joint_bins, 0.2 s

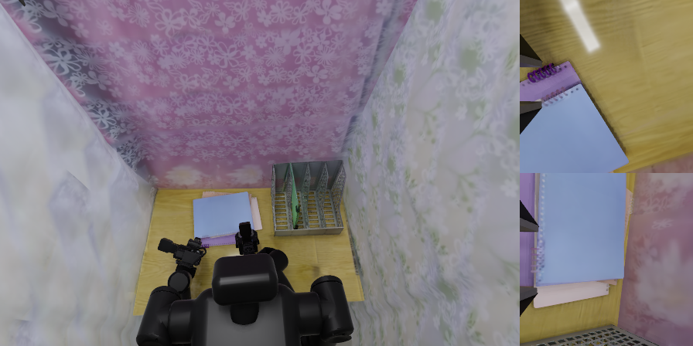R joints 9 -1 34 -126 -24 59 -46, 375 8 129, 75 9 -66, 12 -99 0, 54. L joints 22 2 5 -131 85 23 73, 344 233 105, 51 4 -86, 81 -36 46, 34. Camera -82 -35 1349, 54 -3 -84, -5 -100 0

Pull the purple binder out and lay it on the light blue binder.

120 130 135 146 122 115 122 129 123 129 117 135 128 104 138 73
